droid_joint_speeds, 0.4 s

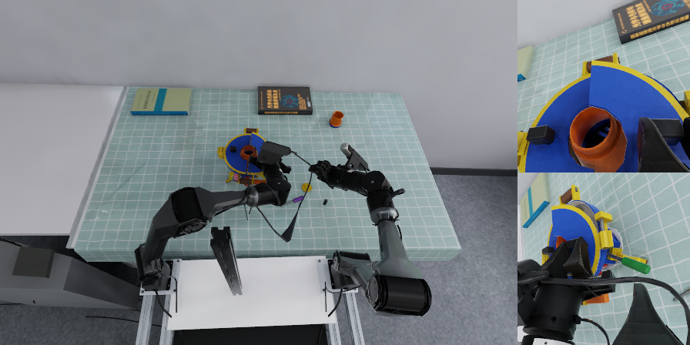R joints -7 58 -40 48 49 -5, 259 -209 231, 58 49 -65, -18 -71 -69, 39. L joints -70 119 -91 71 67 -82, 356 -54 189, 89 11 -45, -8 -93 -37, 24. Camera -194 -8 968, 52 -2 -85, -1 -100 2

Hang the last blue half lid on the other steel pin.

[0.00, 0.00, 0.00, 0.00, 0.00, 0.00, 0.59, 0.06, 0.04, -0.07, 0.00, -0.04, 0.05, 1.00]
